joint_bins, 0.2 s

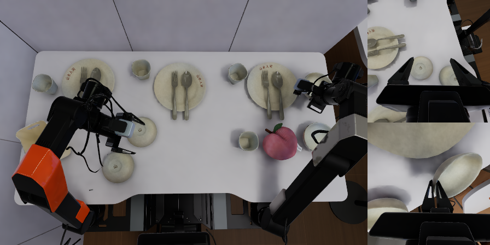R joints -22 136 -117 55 -1 -84, 444 -511 37, 27 -13 -95, 84 -44 30, 5. L joints -17 113 -99 74 -45 86, 265 129 140, -18 -68 -71, -97 25 1, 93. Camera 152 -2 850, 23 -2 -97, 1 -100 2

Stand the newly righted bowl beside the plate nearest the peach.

128 125 137 118 127 130 0 128 128 128 128 128 128 255
